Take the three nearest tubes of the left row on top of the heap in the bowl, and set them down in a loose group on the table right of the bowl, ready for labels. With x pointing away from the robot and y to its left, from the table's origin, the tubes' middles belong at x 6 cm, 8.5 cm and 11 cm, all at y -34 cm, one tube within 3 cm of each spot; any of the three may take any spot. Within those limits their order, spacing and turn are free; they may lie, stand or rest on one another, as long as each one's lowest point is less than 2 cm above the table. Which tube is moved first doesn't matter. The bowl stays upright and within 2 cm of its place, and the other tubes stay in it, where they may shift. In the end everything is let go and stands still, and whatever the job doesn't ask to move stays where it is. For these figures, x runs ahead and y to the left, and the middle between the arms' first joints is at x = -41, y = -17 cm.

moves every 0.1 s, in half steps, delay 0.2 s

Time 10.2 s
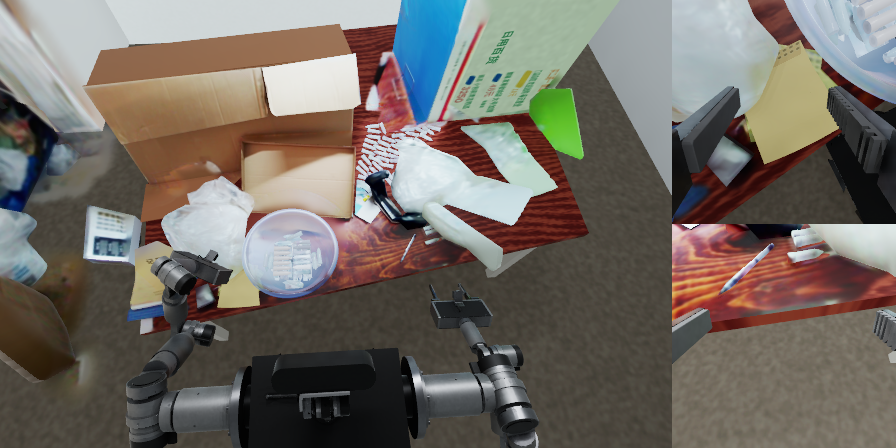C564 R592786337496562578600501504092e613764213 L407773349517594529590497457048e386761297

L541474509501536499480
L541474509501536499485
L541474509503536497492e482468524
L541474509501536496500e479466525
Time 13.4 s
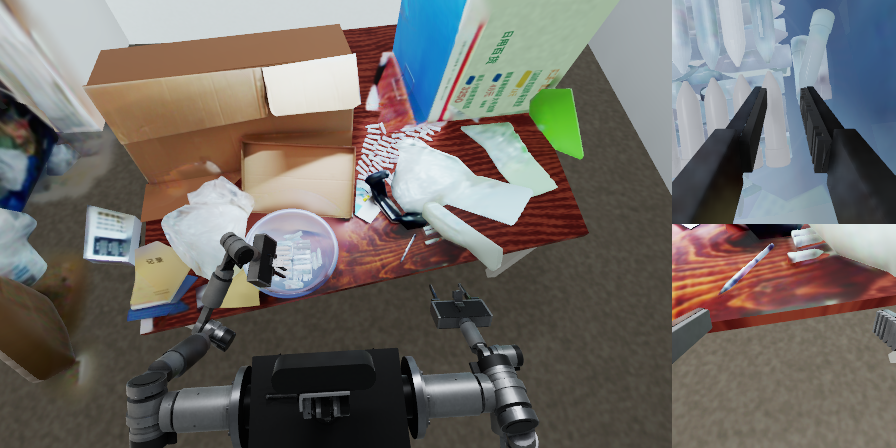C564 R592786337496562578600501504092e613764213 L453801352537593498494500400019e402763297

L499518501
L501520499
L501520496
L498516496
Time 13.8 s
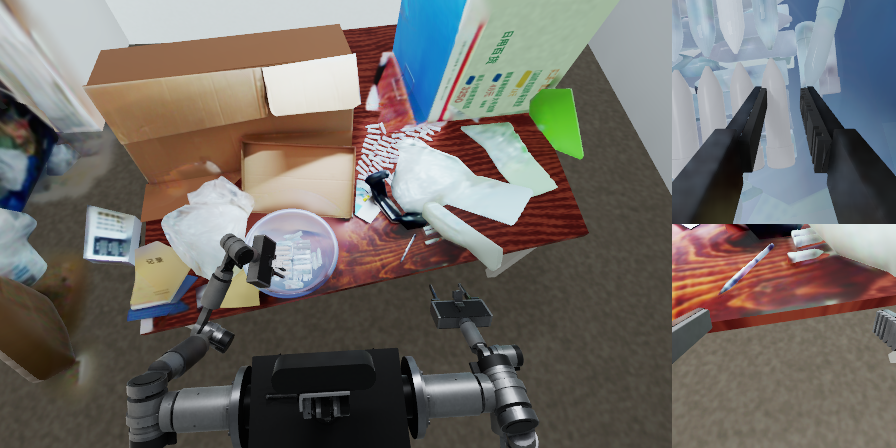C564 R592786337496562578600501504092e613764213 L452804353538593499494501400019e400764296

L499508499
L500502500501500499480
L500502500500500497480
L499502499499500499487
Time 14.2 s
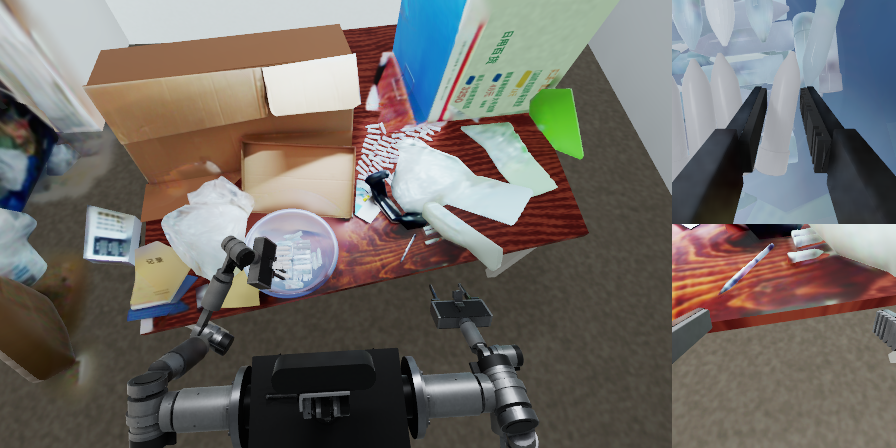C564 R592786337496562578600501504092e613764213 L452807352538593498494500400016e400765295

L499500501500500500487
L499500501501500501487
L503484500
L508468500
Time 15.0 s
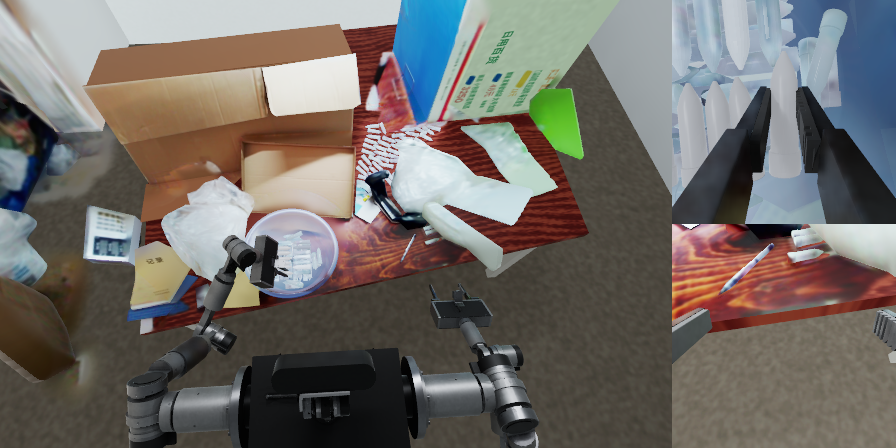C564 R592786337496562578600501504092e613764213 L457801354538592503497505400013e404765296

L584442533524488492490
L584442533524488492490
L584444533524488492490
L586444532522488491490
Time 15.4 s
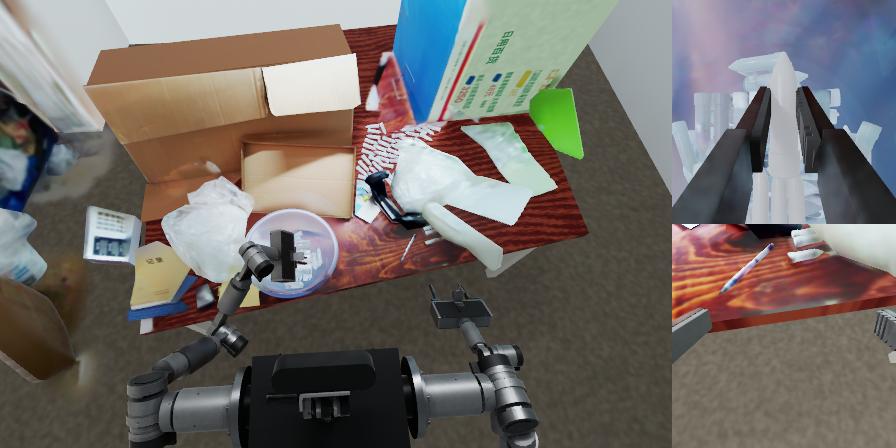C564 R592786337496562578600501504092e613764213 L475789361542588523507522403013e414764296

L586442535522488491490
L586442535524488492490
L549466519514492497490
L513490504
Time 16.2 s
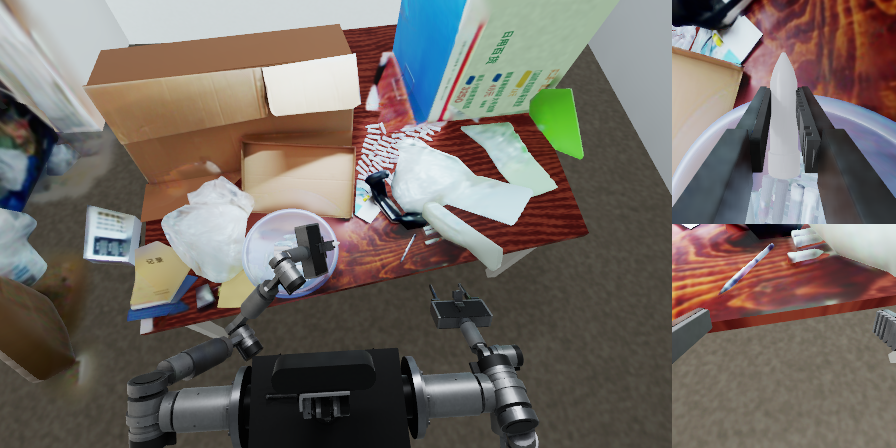C564 R592786337496562578600501504092e613764213 L497773370545577546520541411013e428760296

L568456524
L550464517
L514486505
hold
hold
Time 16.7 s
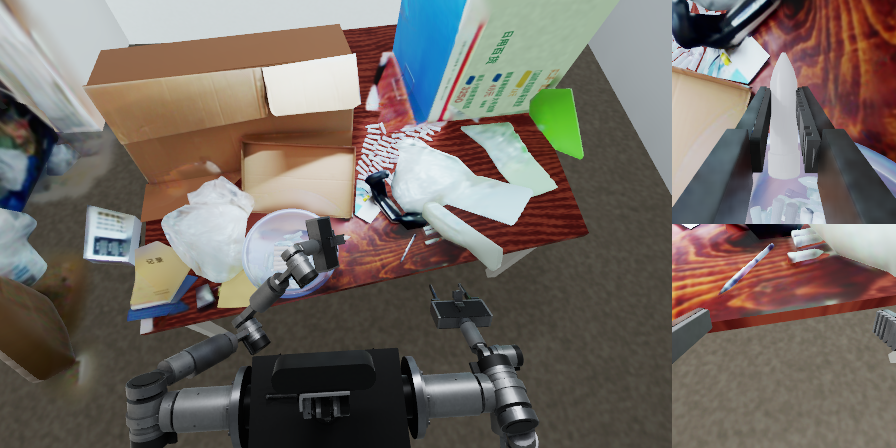C564 R592786337496562578600501504092e613764213 L506767373545577546520541411013e434754300

L504504501e501498501
L521514504e503496503
L540526508500502500490e506492506
L555540511500504500490e507488507
L565554513e509486508
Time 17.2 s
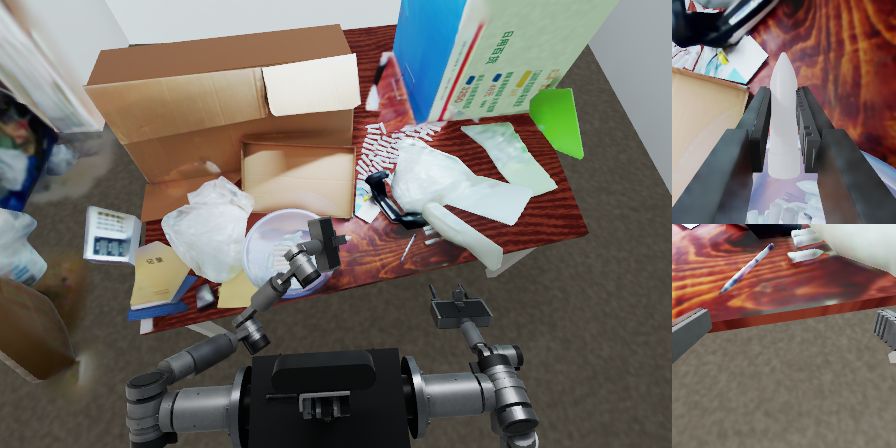C564 R592786337496562578600501504092e613764213 L508770373544577546520541411013e434753300

L570566511500504500490e512484508
L568576510e513482510
L561584511e513480510
L550588512e516480510
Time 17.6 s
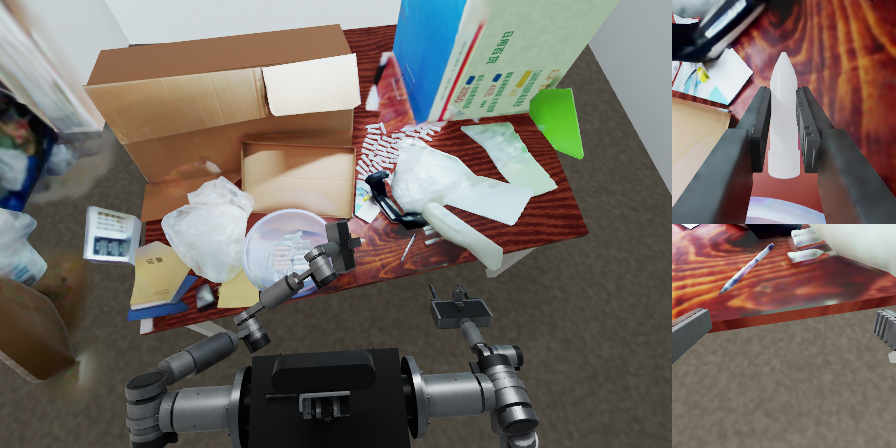C564 R592786337496562578600501504092e613764213 L522784376545577545518541411013e436751301

L537590513e514480508
L524586515499498501490e514480508
L512576517e514480508
L503564517501498499490e509486505
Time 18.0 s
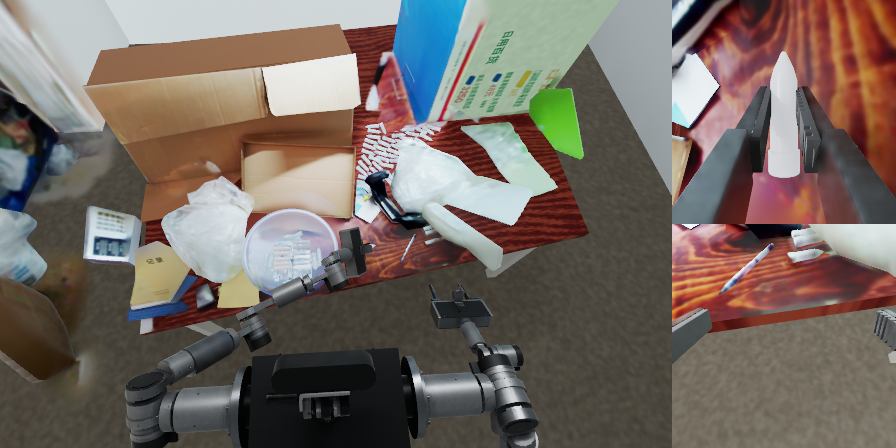C564 R592786337496562578600501504092e613764213 L531803379545578544518541410013e438748303

L495552514e504490504
L492538512500498500490e506492503
L495522509e504494501
L500506503e501498501
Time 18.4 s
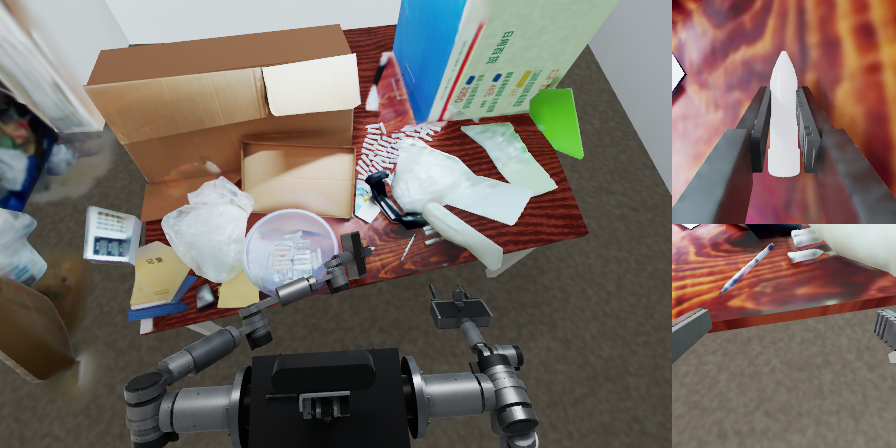C564 R592786337496562578600501504092e613764213 L531816382544578545519541411013e440745304

hold
hold
hold
hold
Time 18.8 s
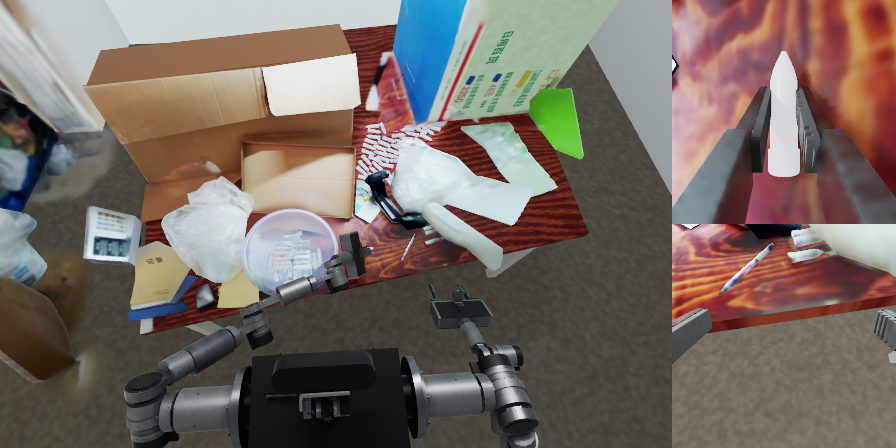C564 R592786337496562578600501504092e613764213 L531818382544578545520541411013e441744304

L500500500500500500514
L500500500500500500506
hold
hold
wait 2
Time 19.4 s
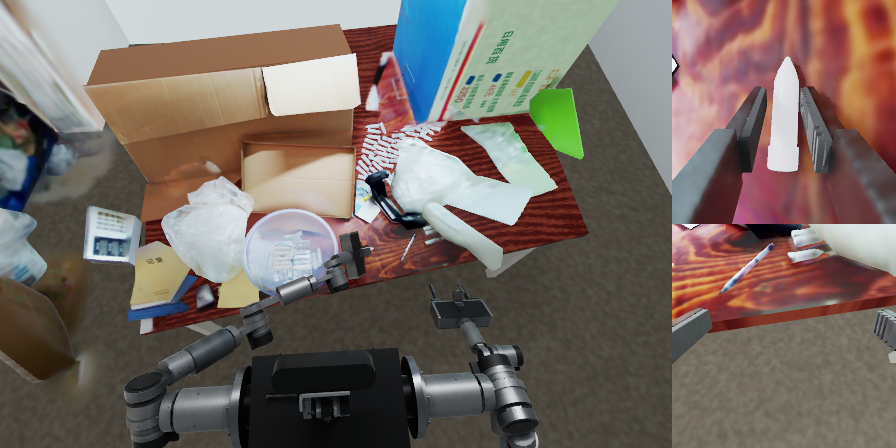C564 R592786337496562578600501504092e613764213 L531818382544578545520541411020e441744304

hold
L503480491
L504460484
L470438479490502502500
L437422479480502503500e458522507
L426416482479502505500e466514506
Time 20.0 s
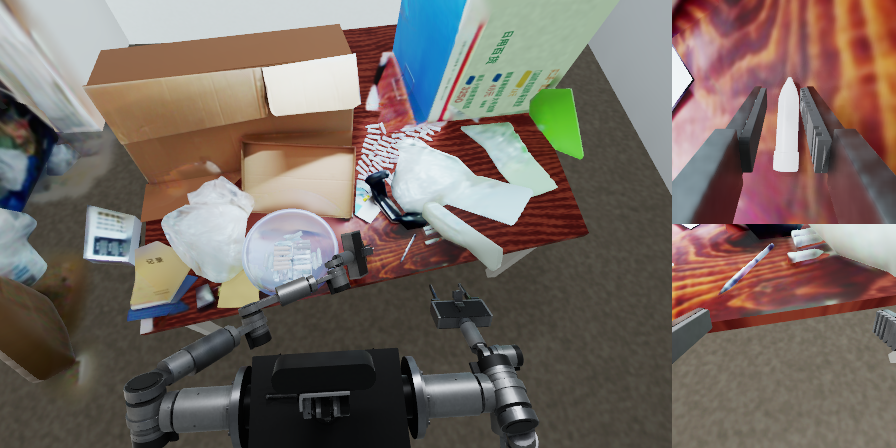C564 R592786337496562578600501504092e613764213 L532811379544578544520539410019e439745305

L429416476477502503500
L427416478477502503500
L429412482477502503500
L429412482477504503500
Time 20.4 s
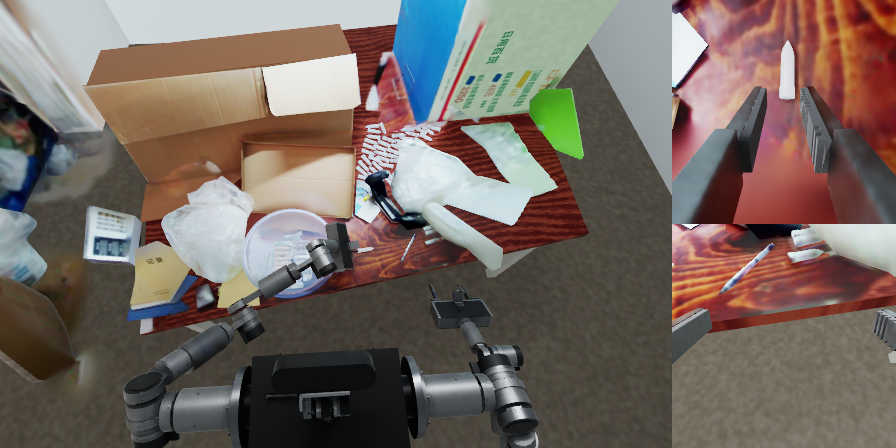C564 R592786337496562578600501504092e613764213 L517794375542586530517525405019e431745308

L429410482479504502500
L429412479477502503500
L429412479477502503500
L460446490487502502500
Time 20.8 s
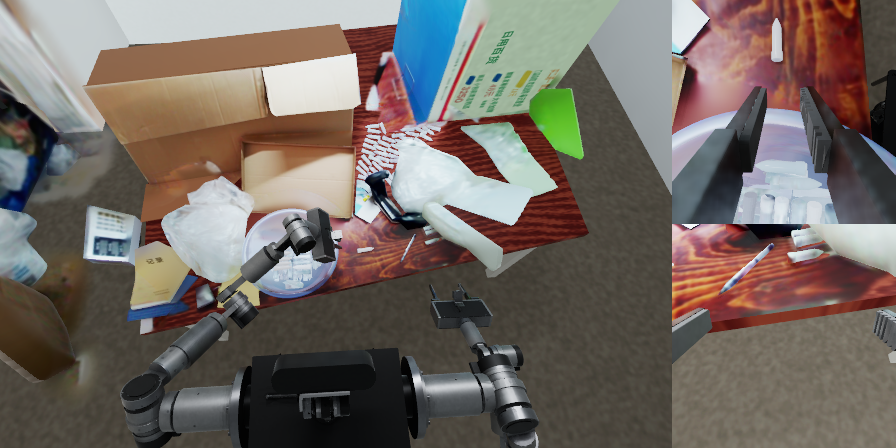C564 R592786337496562578600501504092e613764213 L501776370541590514515508401019e425737315

L489484500
hold
hold
hold
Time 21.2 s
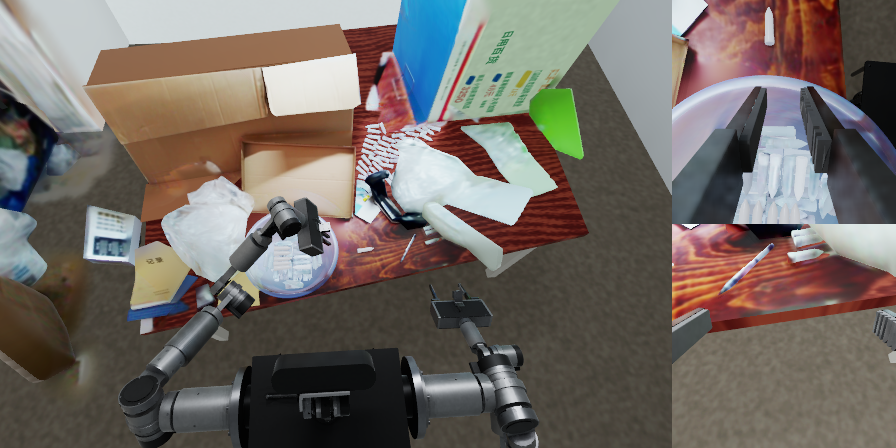C564 R592786337496562578600501504092e613764213 L494766369540591507515502401019e422731319

L484516499500500497500e489518495
L442556497498502496500e460562478
L385604487497502494500e428606454
L344634470e408630426
L328640449497496503500e404624406
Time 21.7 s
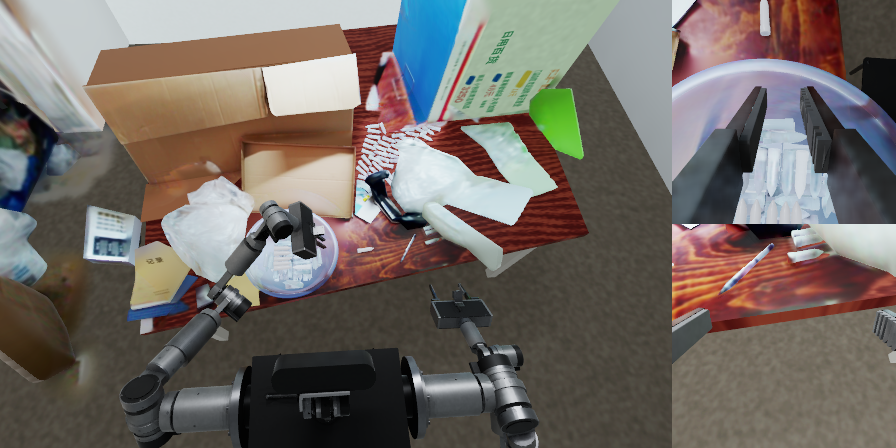C564 R592786337496562578600501504092e613764213 L486773368543590506512501401019e417739315

L346618441499496507500e417598407
L397574454500498506500e445558433
L457530478e478522471
L493506496
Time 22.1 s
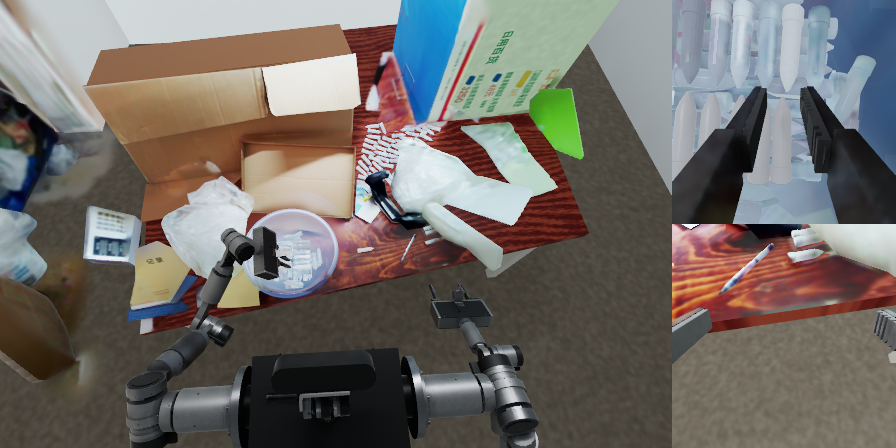C564 R592786337496562578600501504092e613764213 L454798359541591506514500401019e400761300

hold
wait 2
L501512501499512501500
L503520503499524501500
L501520501500514500500
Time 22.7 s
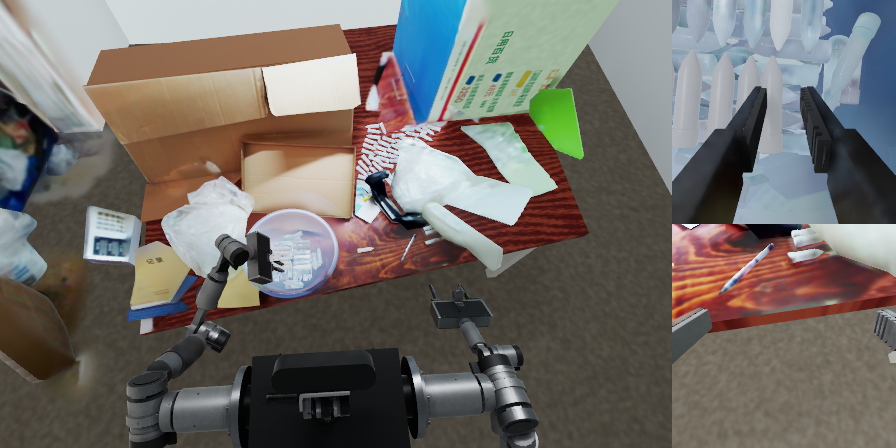C564 R592786337496562578600501504092e613764213 L451801357540592505512500401019e397764296

L499518501
L500520500
L500522497
L500516497
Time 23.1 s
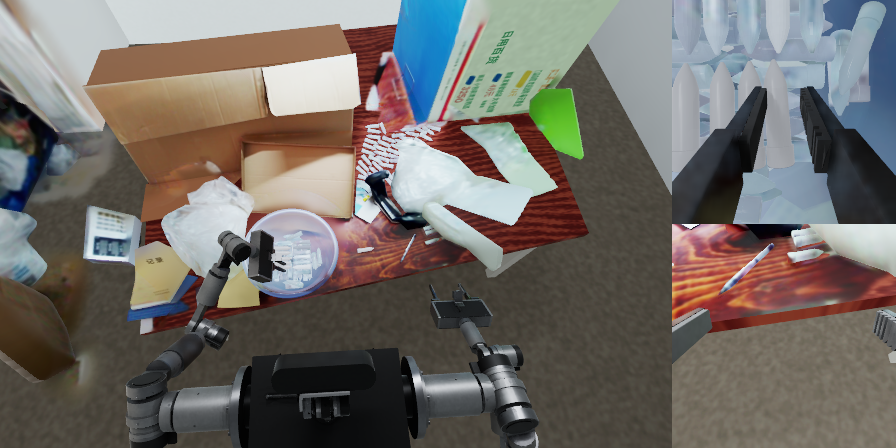C564 R592786337496562578600501504092e613764213 L452804358541591502504501400019e397763298

L498510496
L499504499500500500481
L500502500500500500481
L500500500500500500485
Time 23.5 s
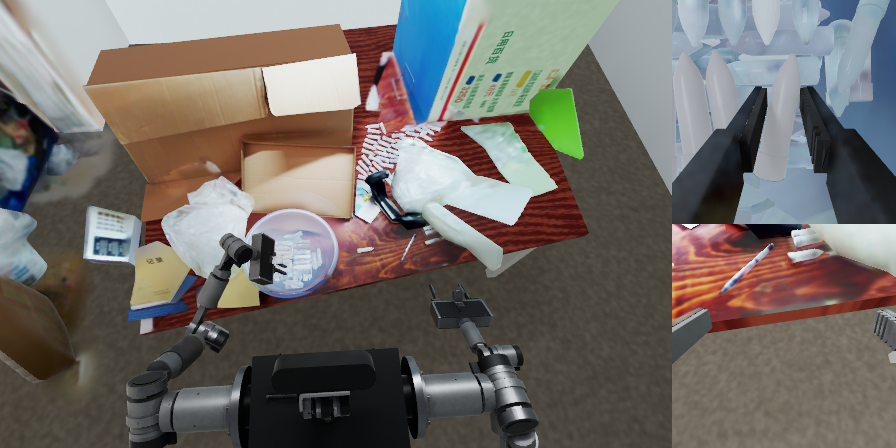C564 R592786337496562578600501504092e613764213 L452807357541591501503500400017e397764296

L500500500500500500485
L500500500500500500485
L504484501
L507468501
L540456510506496497490
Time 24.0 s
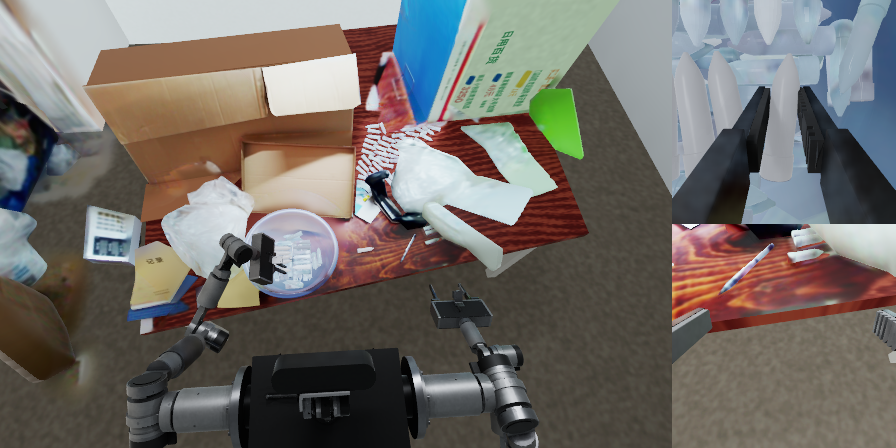C564 R592786337496562578600501504092e613764213 L452807357541591501503500400015e397764297

L573450517510494496490
L585448518513494495490
L581448519514494497490
L581448519514494494490
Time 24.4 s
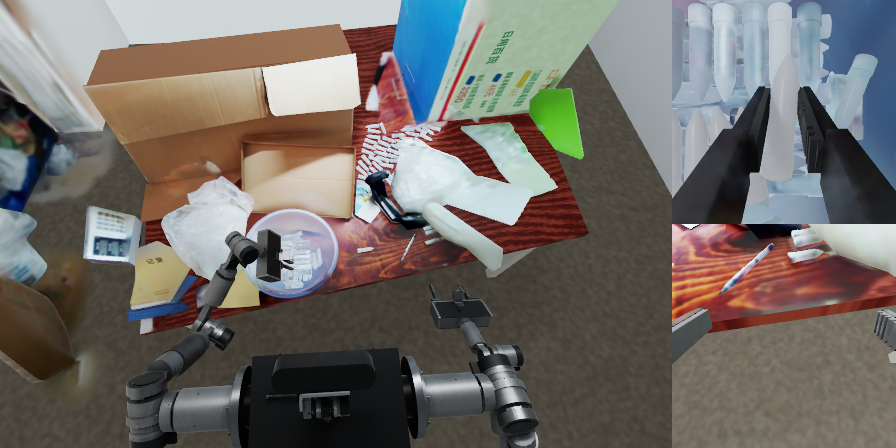C564 R592786337496562578600501504092e613764213 L462799359542591506507504400015e402762299

L584448519514492494490
L584448519513492495490
L582448518513494495490
L582446518515494495490
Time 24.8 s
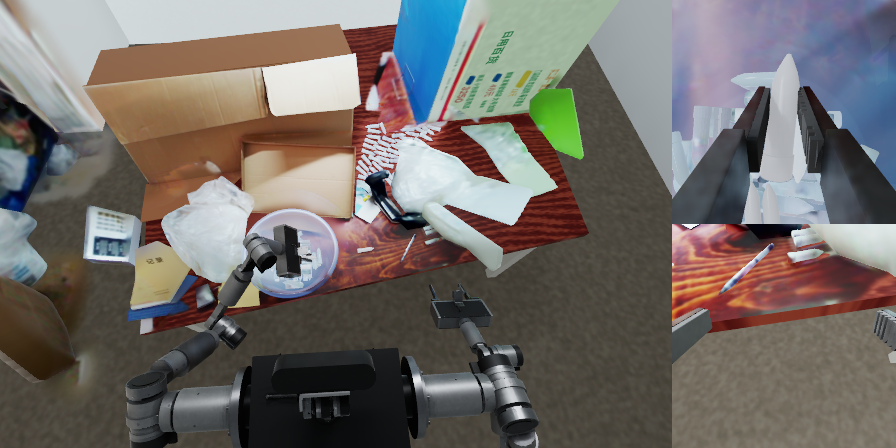C564 R592786337496562578600501504092e613764213 L479788363544588518513514402015e413759301

L584446519515494495490
L584448519513494495490
L581448519513492495490
L547468512508496497490
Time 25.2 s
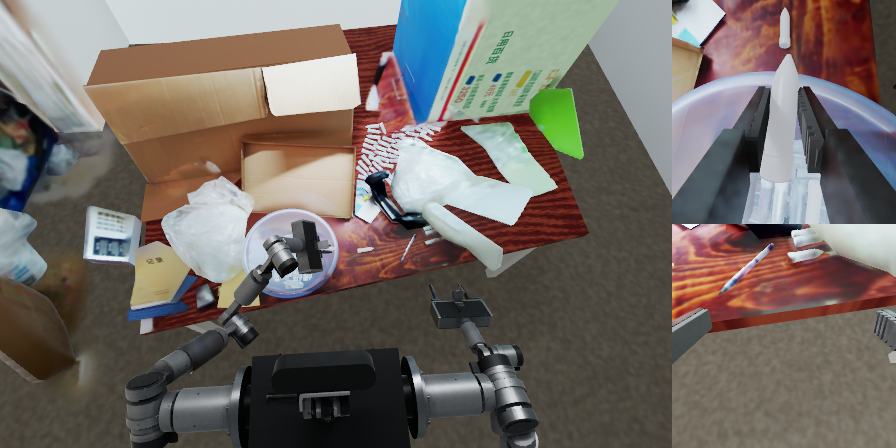C564 R592786337496562578600501504092e613764213 L496777367546584529518523404015e424755303

L514490502
hold
hold
hold
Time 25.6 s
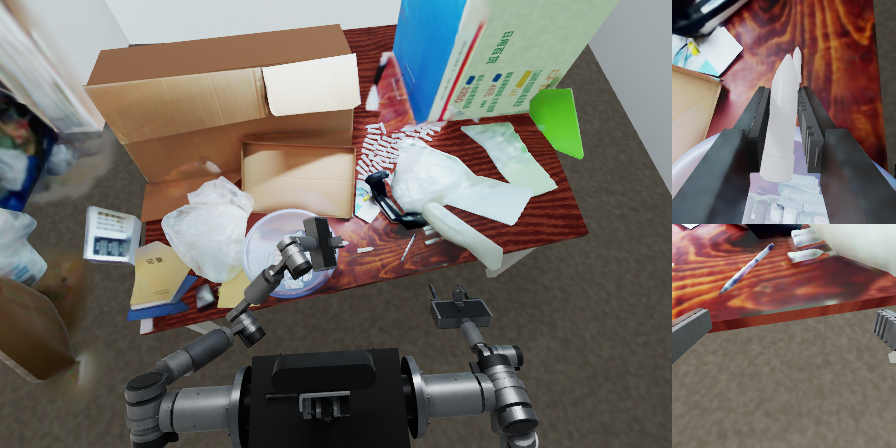C564 R592786337496562578600501504092e613764213 L505771369547581534521527406015e430751304

L506504500e501500501
L521514501e504496501
L540528502499502499490e509494503
L558542503497504500490e513490504
L569554503497504500490e517486505
L572562503499504499490e517486505
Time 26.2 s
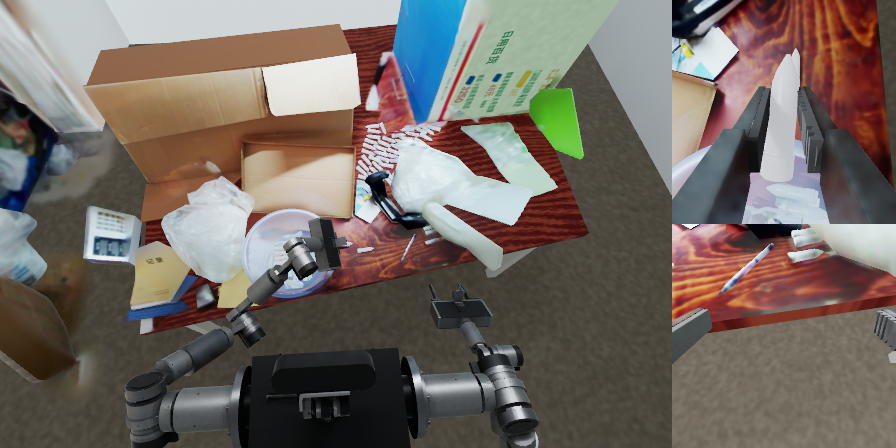C564 R592786337496562578600501504092e613764213 L510776370547582534520527406015e431751304

L569574503e518484504
L565582504499502499490e520482505
L555584506e523480505
L543584507500498500490e521480504
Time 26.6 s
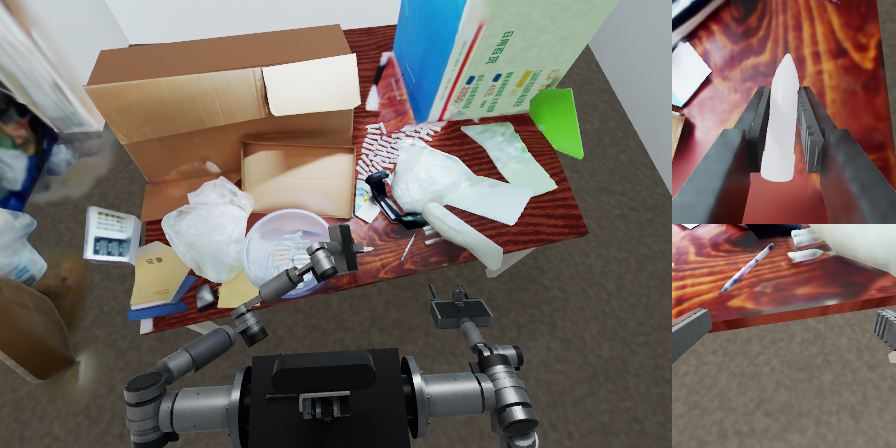C564 R592786337496562578600501504092e613764213 L525791371548582532518526405015e434748305

L530580509e521480504
L517572514501498501490e520482502
L506560517503496500490e517484502
L502546516503496500490e513488501
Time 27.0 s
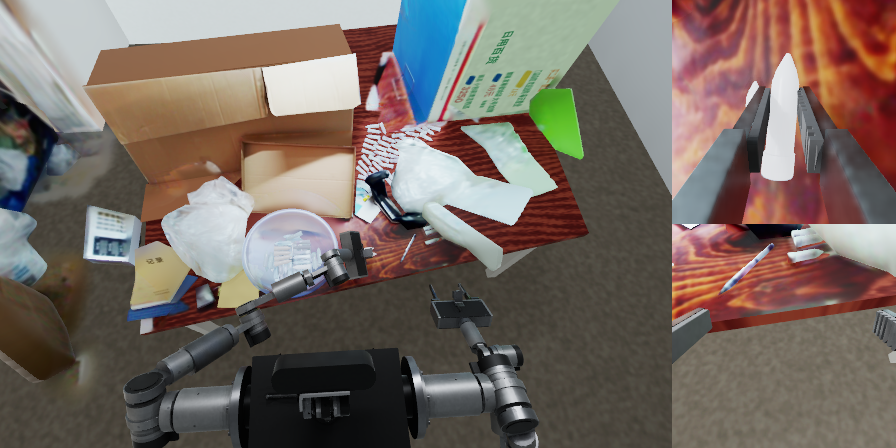C564 R592786337496562578600501504092e613764213 L533808373547582532519526405015e438744306

L496536513503498500490e510490501
L499520507e506494500
L500506503e503498500
hold
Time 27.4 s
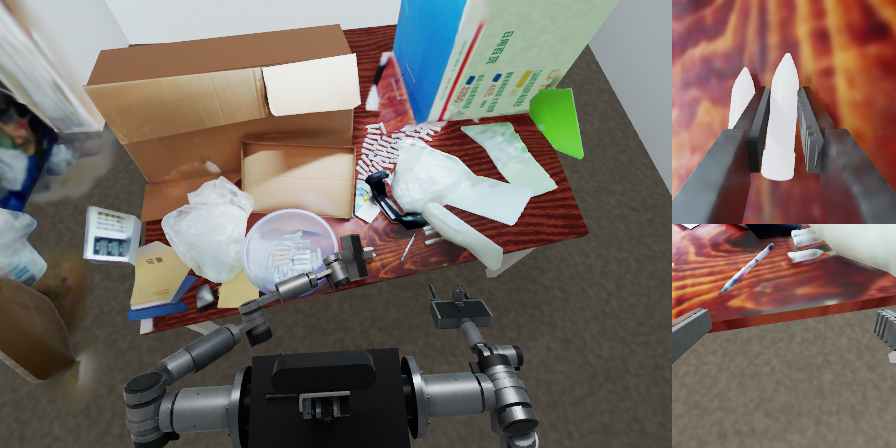C564 R592786337496562578600501504092e613764213 L533817375547581534521528406015e440742306

hold
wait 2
L500500500501498501514
L500500500501498501505
hold
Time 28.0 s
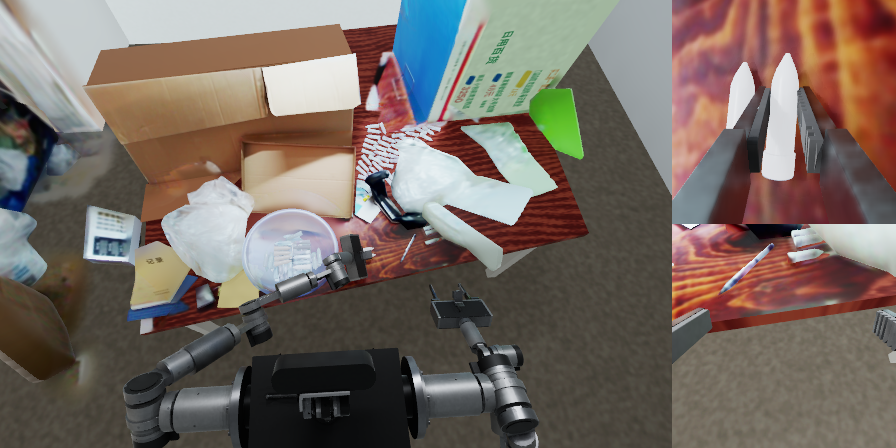C564 R592786337496562578600501504092e613764213 L533818376547581535521528406016e441742306

hold
hold
hold
hold
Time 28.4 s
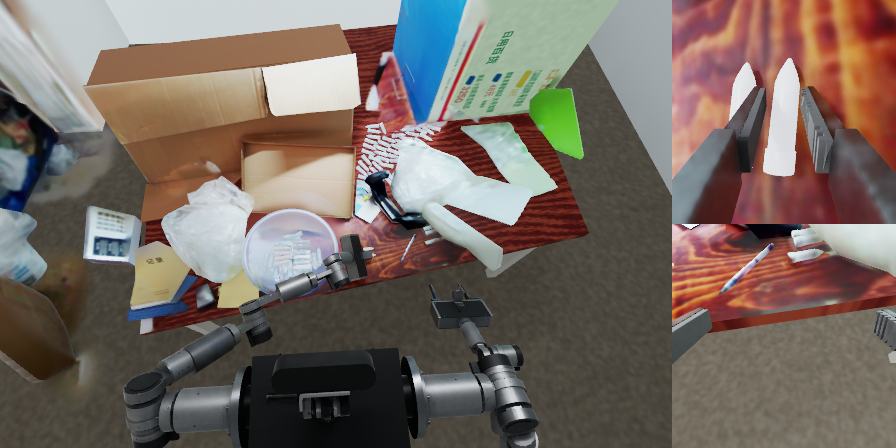C564 R592786337496562578600501504092e613764213 L533818376546581535522528406020e440742306

L501480496
L503460489
L470436488493504502500
L436422489486506503500e454520511
L423414493485504505500e459514508
L425416489483504503500
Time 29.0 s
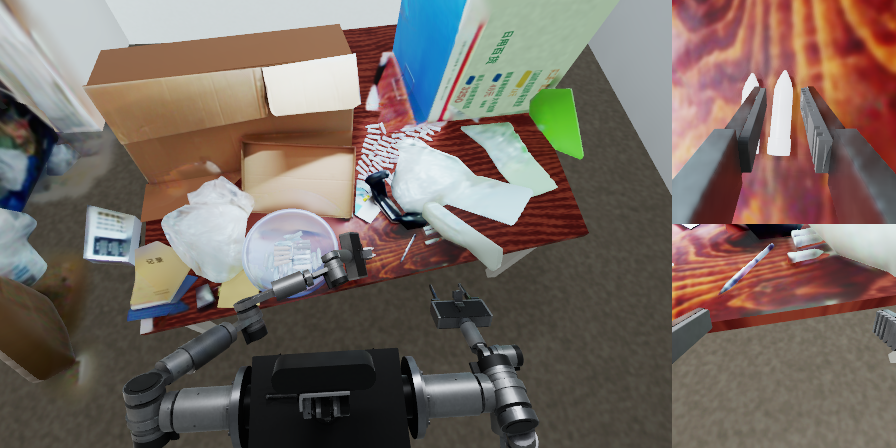C564 R592786337496562578600501504092e613764213 L530807373546583531519525405020e435743308

L428414489484506502500
L428412492486504503500
L426412490485504505500
L426412490485506505500
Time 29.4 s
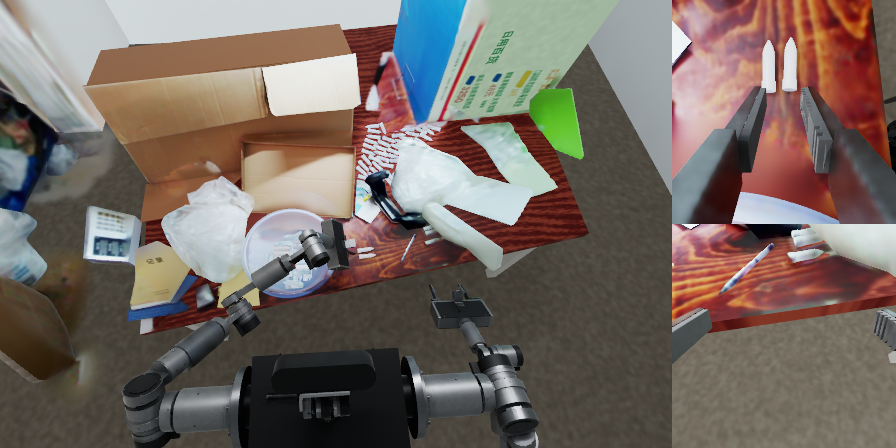C564 R592786337496562578600501504092e613764213 L514789371545587519515514402020e427741312

L426412490486506503500
L426410490486506503500
L457448495490502502500
L489484500
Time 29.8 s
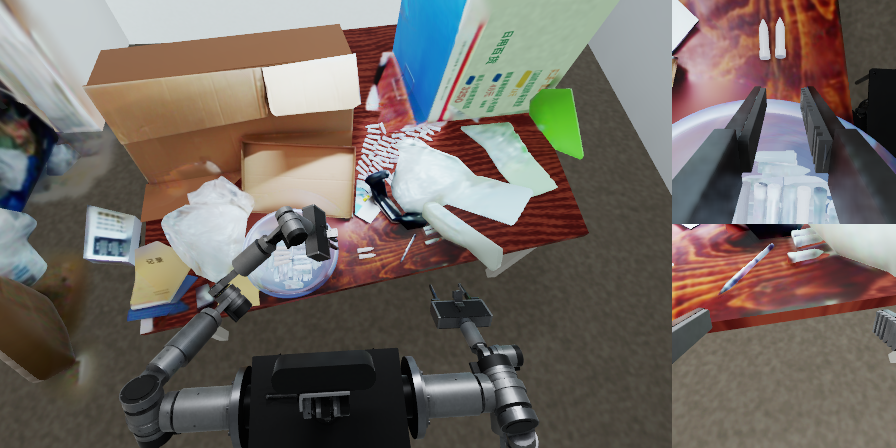C564 R592786337496562578600501504092e613764213 L498771368543590507511503401020e420733319

hold
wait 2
L484516502501500499500e489518495
L442552503498502496500e461558480
L387598500497502494500e430598458
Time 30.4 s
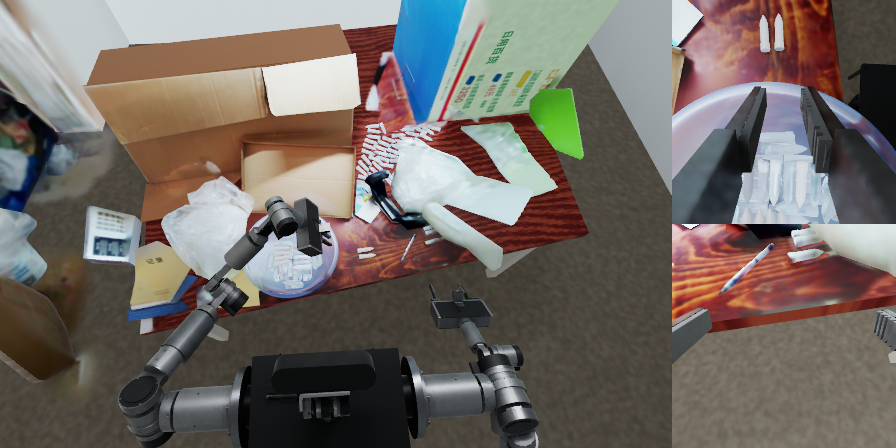C564 R592786337496562578600501504092e613764213 L495766368543590505510501401020e417732320

L341630490e409620433
L324638473e406616416
L342620463499498504500e420592416
L393578467500498506500e449554440
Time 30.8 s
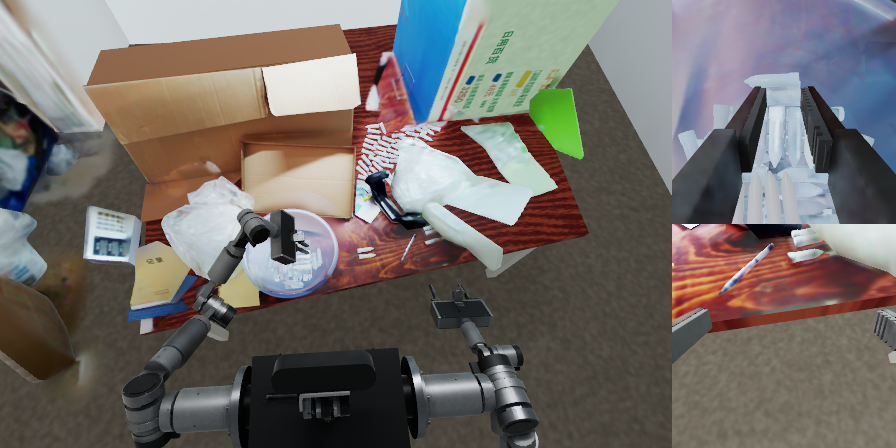C564 R592786337496562578600501504092e613764213 L470786367546589504508500400020e404749311

L457530484e480522475
L491506497
hold
hold
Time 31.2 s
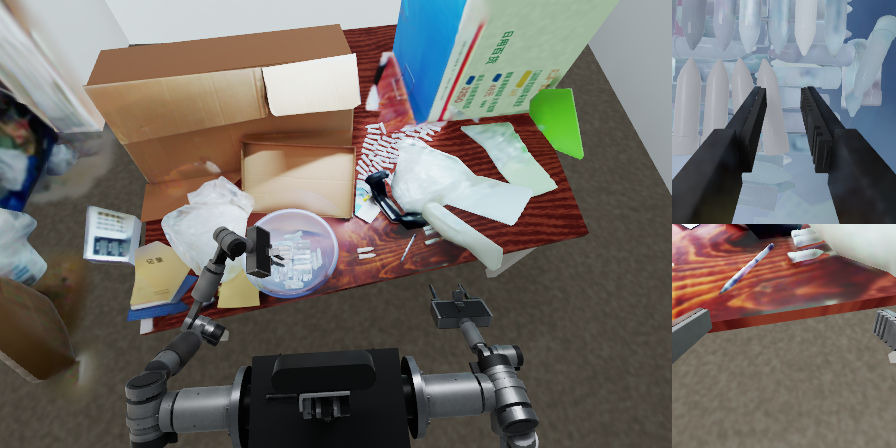C564 R592786337496562578600501504092e613764213 L451801362543590504510500400020e394760300

hold
L503510503499492501500
L503520506499486501500
L503522503500490500500
L500522500
L501522499
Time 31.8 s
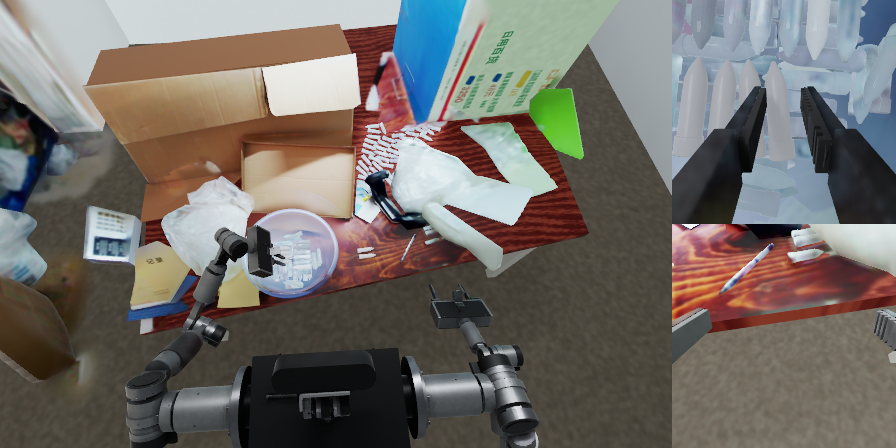C564 R592786337496562578600501504092e613764213 L452802364543590507515500401020e395761299

L501520496
L500514497
L500508500
L500504500500500500480
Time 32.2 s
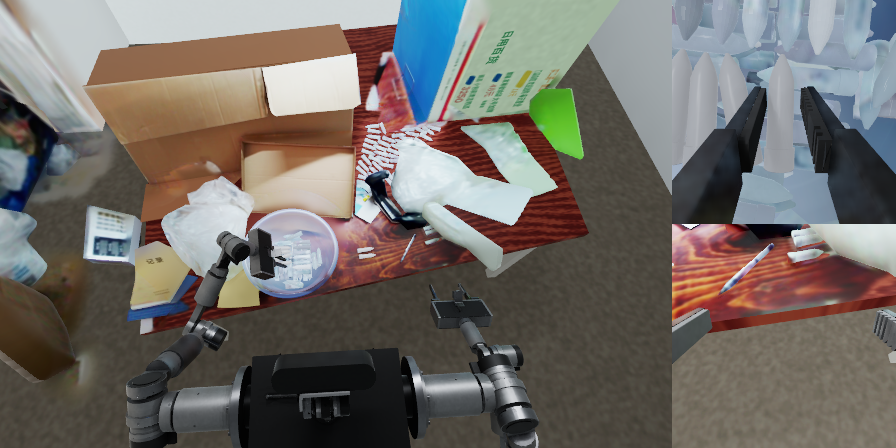C564 R592786337496562578600501504092e613764213 L452806363543590507516500401020e395763297

L500502500500500500480
L500500500500500500485
L500500500500500500485
L500500500500500500485
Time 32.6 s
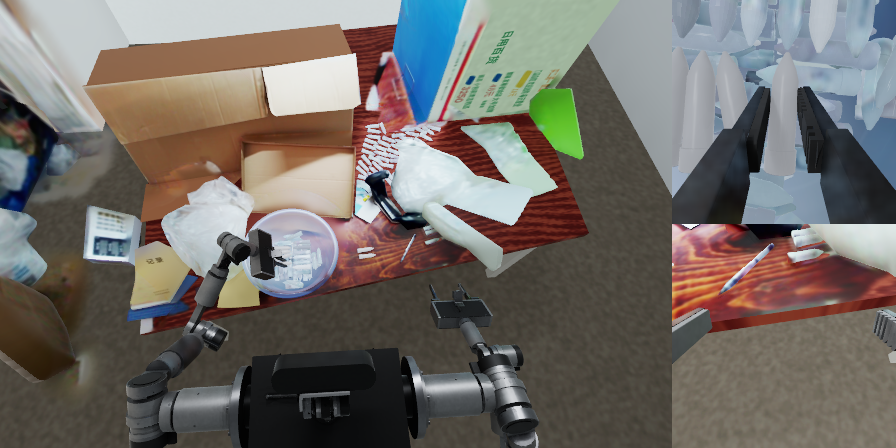C564 R592786337496562578600501504092e613764213 L452807363543590507516500401015e395763297

L503484500
L507468498
L541456503503500500490
L574450507507498498490
L585448506507498498490
L585448506507498498490
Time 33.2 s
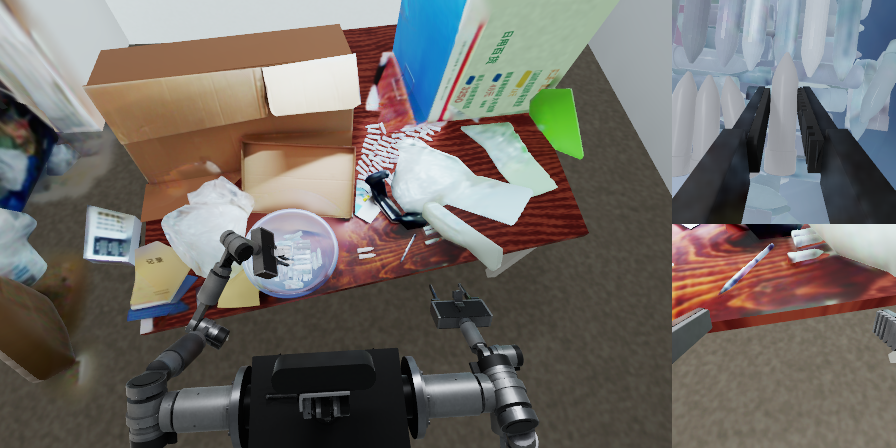C564 R592786337496562578600501504092e613764213 L457801363543590508517501401015e399761299

L586446508507498498490
L585448506507498498490
L584446508508498497490
L585446506508498497490
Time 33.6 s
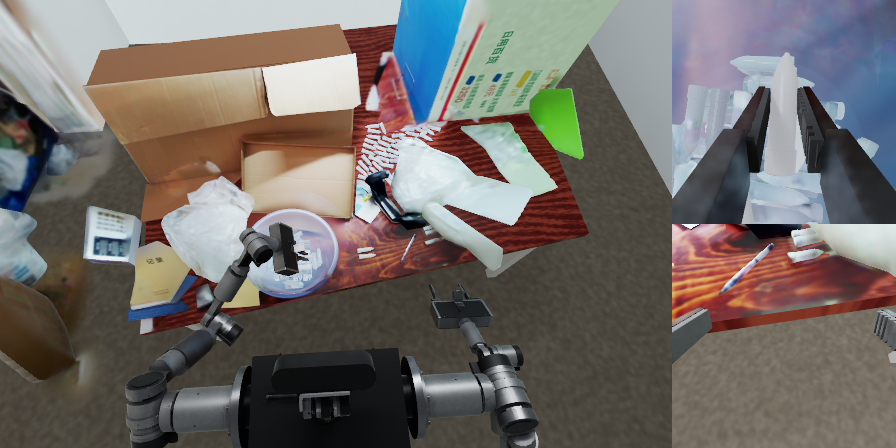C564 R592786337496562578600501504092e613764213 L476790364544589513518506402015e410758303

L586446508507498498490
L586446508507498498490
L585446506507498498490
L585446506507498498490
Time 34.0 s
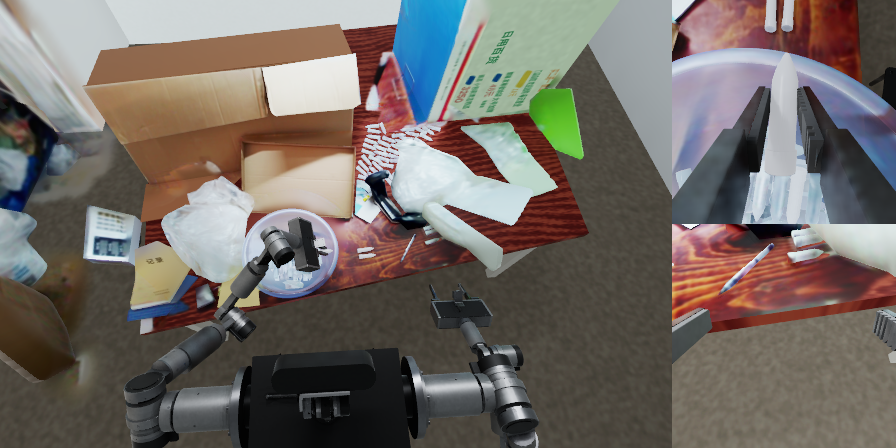C564 R592786337496562578600501504092e613764213 L493779366545587519520510403015e422751307

L550468503
L516488501
hold
hold
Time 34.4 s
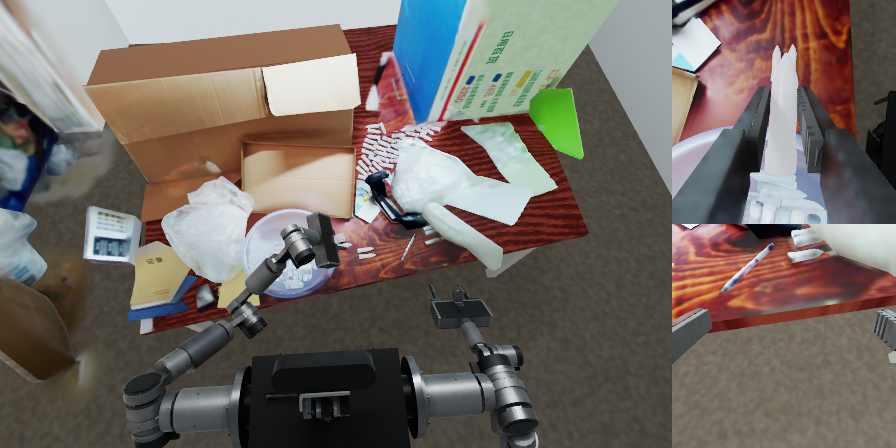C564 R592786337496562578600501504092e613764213 L507770367546586523521515403015e431744309

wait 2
L507506498e500502500
L530522498499502499490e504500498
L554544496497506497490e510496498
L572566494496506499490e514492500
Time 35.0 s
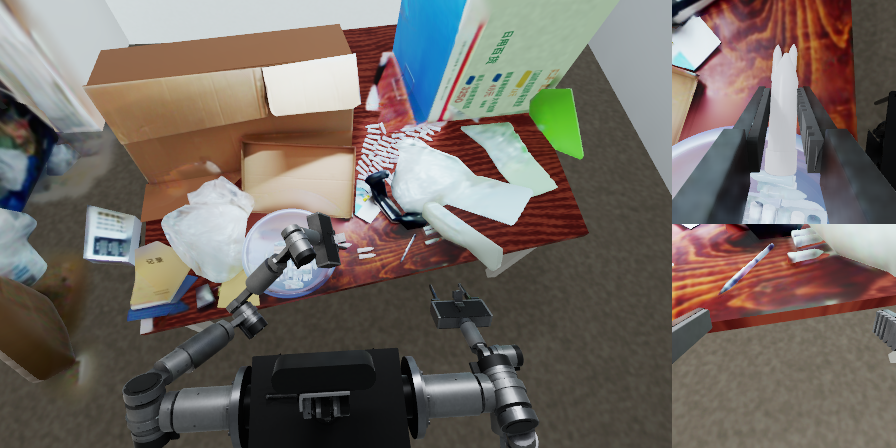C564 R592786337496562578600501504092e613764213 L508771367546586523522515403015e432744309

L580582491496506499490e518488501
L578594491e520488500
L568604496e521486498
L554608499e524484498
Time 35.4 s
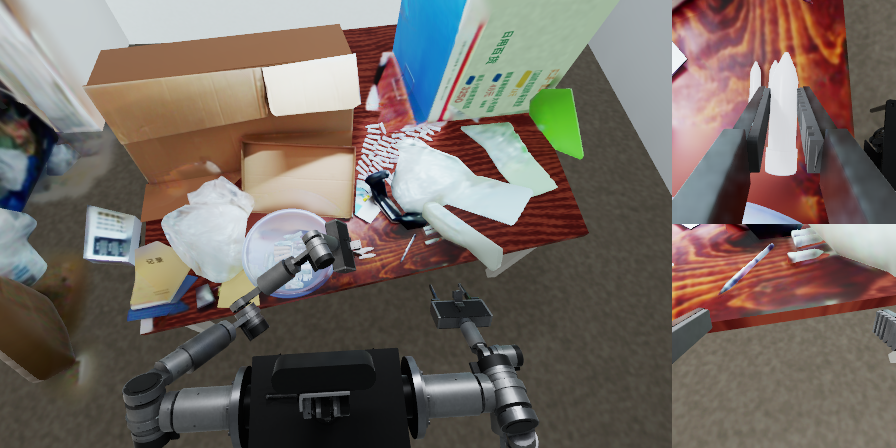C564 R592786337496562578600501504092e613764213 L522787366547586519518512402015e434743308

L534602505500496500490e524484498
L519590512503494500490e521486498
L506572517504494501490e518488498
L499552516504496501490e516490498
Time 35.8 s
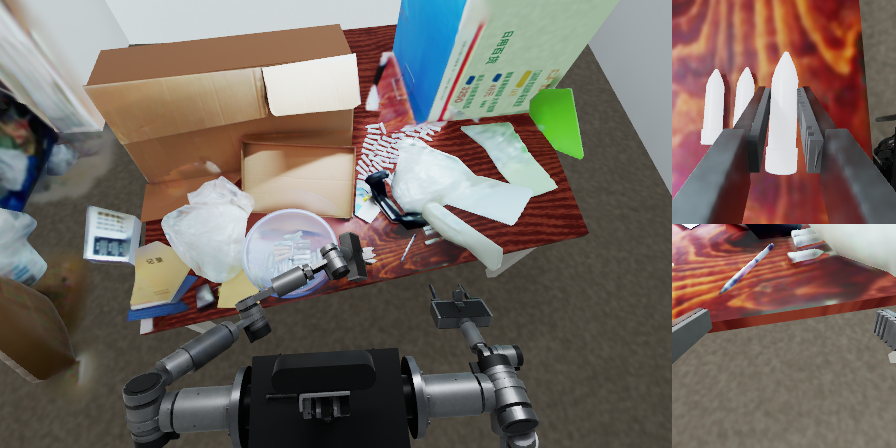C564 R592786337496562578600501504092e613764213 L532810366547586520519512403015e439740308

L500528511e507494498
L500510506e503498500
hold
hold
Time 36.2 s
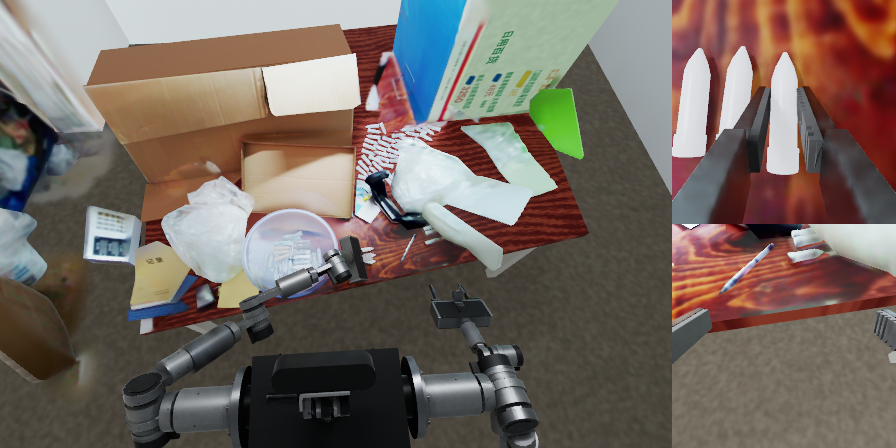C564 R592786337496562578600501504092e613764213 L532819369546586523522514403015e442738308

hold
hold
L500500500501500501514
L500500500501500501505
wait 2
